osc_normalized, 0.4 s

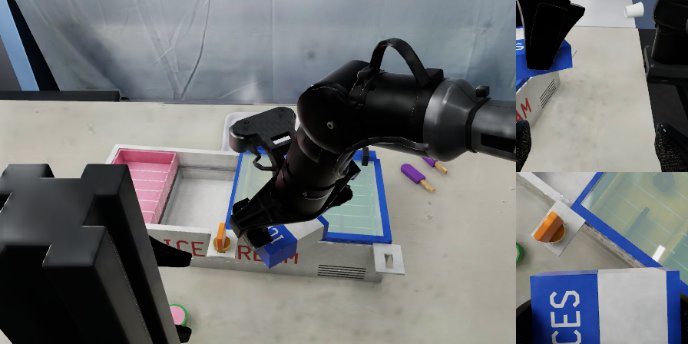R 223 -67 172, 27 19 -95, 58 -81 0, 88. L 131 49 153, 14 -95 -27, -99 -13 -4, 88. Camera -157 -48 592, 75 2 -66, 3 -100 0

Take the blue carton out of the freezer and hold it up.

[-0.270, 0.077, -0.122, -0.003, 0.012, -0.376, 0.07, 0.000, 0.000, 0.000, 0.000, 0.000, 0.000, -0.77]
